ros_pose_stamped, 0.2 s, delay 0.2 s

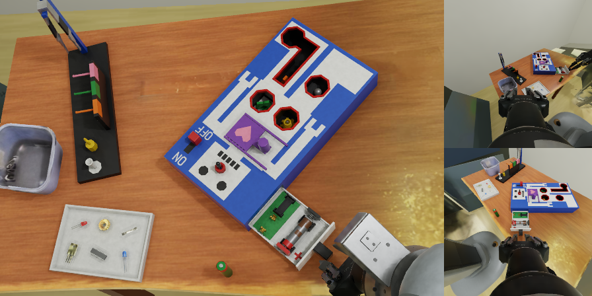R 323 -168 34, 31 40 -86, 78 -62 0, 25. L 308 271 173, 68 -36 -64, -52 -85 -8, 29. Camera 152 -199 850, 36 21 -91, 8 -98 -19
right_pose: {position: {x: 0.3231, y: -0.1679, z: 0.0341}, orientation: {x: -0.870, y: -0.418, z: -0.234, w: 0.115}}
right_gripper: {position: 0.0250}
left_pose: {position: {x: 0.3080, y: 0.2707, z: 0.1729}, orientation: {x: 0.866, y: -0.264, z: 0.417, w: 0.081}}
left_gripper: {position: 0.0291}

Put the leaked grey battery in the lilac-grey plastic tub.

right_pose: {position: {x: 0.3064, y: -0.1873, z: 0.0654}, orientation: {x: -0.866, y: -0.418, z: -0.245, w: 0.121}}
right_gripper: {position: 0.0263}
left_pose: {position: {x: 0.3098, y: 0.2342, z: 0.1623}, orientation: {x: 0.875, y: -0.269, z: 0.387, w: 0.110}}
left_gripper: {position: 0.0255}
